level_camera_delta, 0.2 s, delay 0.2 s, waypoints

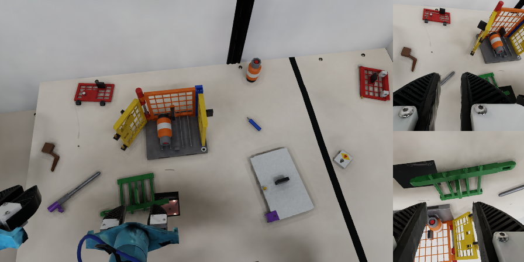R -126 608 87, -10 79 61, -100 -8 -5, 52. L -302 483 99, 24 62 75, 96 -25 -11, 20. Camera 686, 0 91 42, 100 0 0

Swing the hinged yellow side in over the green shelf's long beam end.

R489500496513483491503 L499500500500499500500
